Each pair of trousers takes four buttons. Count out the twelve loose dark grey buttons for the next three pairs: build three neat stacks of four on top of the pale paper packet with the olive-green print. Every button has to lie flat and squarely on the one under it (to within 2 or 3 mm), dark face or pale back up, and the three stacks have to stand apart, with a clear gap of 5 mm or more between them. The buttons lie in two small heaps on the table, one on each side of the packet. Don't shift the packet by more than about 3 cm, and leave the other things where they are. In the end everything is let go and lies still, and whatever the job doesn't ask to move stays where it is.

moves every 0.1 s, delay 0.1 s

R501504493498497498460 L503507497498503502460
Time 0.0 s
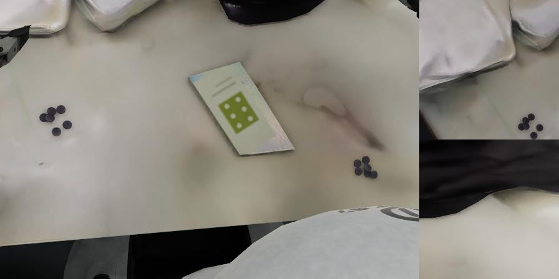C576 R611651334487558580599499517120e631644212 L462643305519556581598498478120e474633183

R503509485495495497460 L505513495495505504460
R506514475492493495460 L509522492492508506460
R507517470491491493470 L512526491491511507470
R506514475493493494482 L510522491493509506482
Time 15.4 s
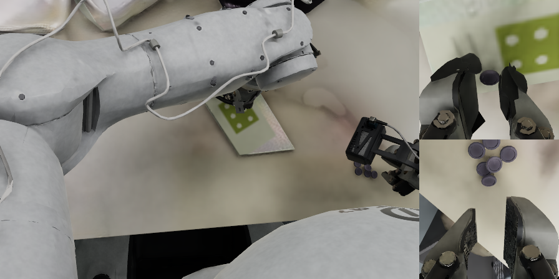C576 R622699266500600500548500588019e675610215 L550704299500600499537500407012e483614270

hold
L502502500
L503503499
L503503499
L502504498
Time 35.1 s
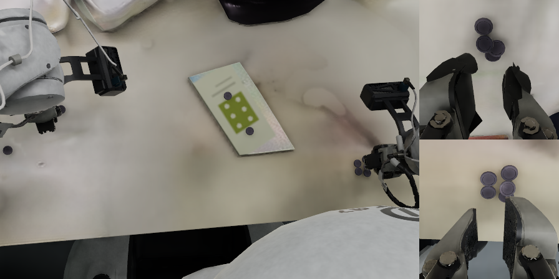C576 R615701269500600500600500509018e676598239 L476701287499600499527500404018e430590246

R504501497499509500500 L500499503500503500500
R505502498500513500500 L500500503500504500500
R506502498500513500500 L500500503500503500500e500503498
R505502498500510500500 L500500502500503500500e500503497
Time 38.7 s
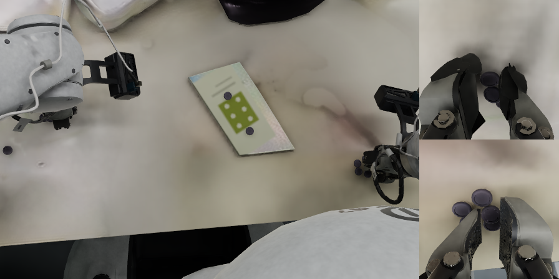C576 R619711268500600500599500485012e675601240 L481710290500600500520500402012e435597251

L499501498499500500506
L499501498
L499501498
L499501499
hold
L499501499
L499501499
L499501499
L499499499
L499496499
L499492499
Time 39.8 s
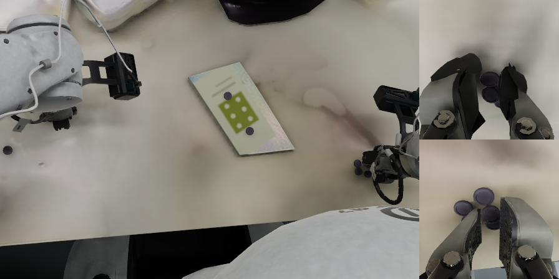C576 R619711268500600500599500485012e675601240 L481710289500600499520499402012e435596251

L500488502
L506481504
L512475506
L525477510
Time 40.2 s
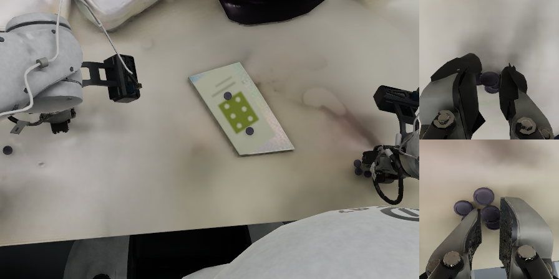C576 R619711268500600500599500485012e675601240 L482705288499600497520498402012e435595251

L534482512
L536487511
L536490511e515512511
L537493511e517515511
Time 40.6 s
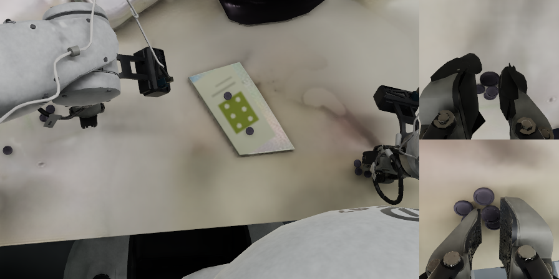C576 R619711268500600500599500485012e675601240 L494700290498600498520499402012e439597255

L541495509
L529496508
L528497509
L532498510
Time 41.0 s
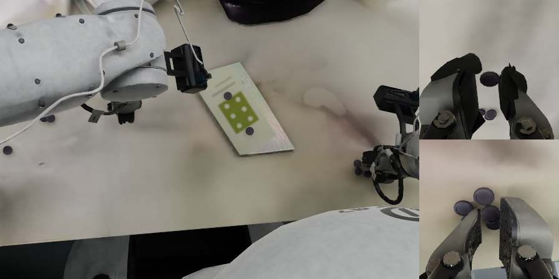C576 R619711268500600500599500485012e675601240 L506700292499600498520499402012e446601260

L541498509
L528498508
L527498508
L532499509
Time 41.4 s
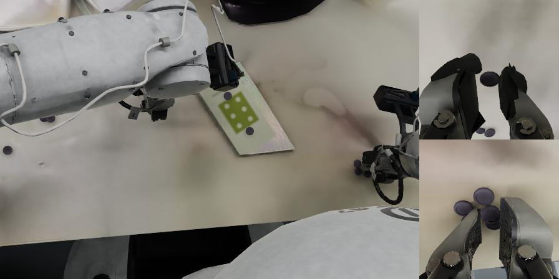C576 R619711268500600500599500485012e675601240 L518700294498600499520499402012e455605265

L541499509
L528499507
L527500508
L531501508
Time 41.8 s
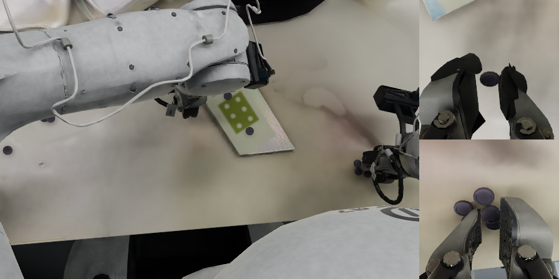C576 R619711268500600500599500485012e675601240 L530701295499600499519499402012e464608268

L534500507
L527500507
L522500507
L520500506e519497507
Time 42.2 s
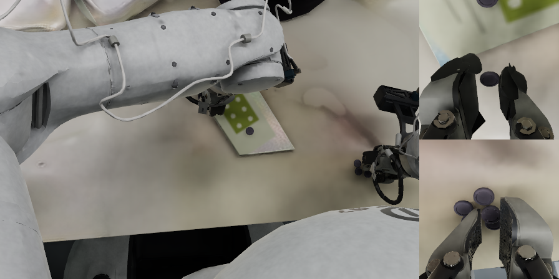C576 R619711268500600500599500485012e675601240 L541702297499600499519499402012e473610271

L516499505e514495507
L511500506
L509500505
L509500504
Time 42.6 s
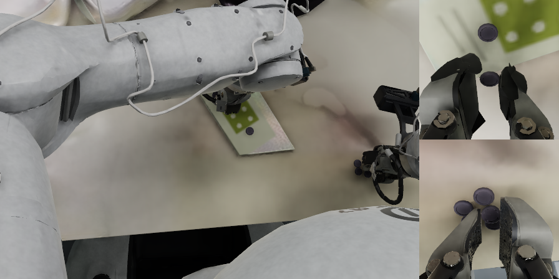C576 R619711268500600500599500485012e675601240 L546703298499600499520499402012e479609272

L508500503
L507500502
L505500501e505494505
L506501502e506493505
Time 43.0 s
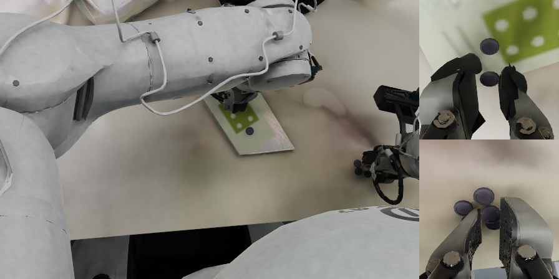C576 R619711268500600500599500485012e675601240 L549704297500600498520498402012e482609273

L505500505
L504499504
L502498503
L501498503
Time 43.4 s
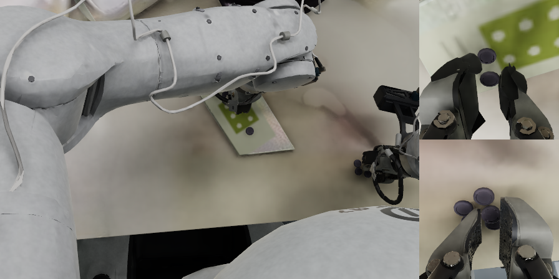C576 R619711268500600500599500485012e675601240 L550704298499600499520499402012e483608274

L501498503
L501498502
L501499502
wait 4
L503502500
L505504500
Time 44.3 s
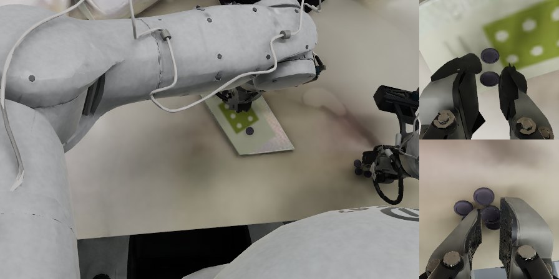C576 R619711268500600500599500485012e675601240 L551704299499600499520500402012e484608274

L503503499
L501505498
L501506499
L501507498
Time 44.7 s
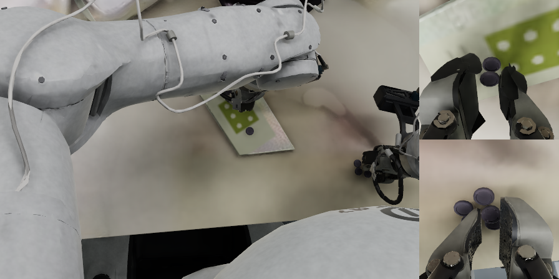C576 R619711268500600500599500485012e675601240 L552705299500600500520500402012e485609274

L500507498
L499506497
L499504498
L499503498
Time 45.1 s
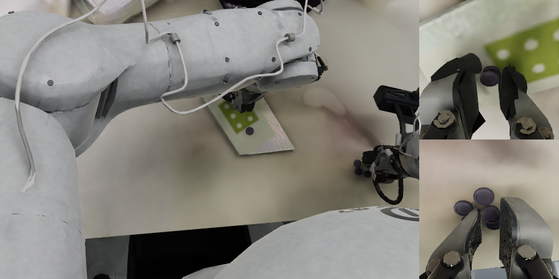C576 R619711268500600500599500485012e675601240 L552706299500600500520500402012e486609273

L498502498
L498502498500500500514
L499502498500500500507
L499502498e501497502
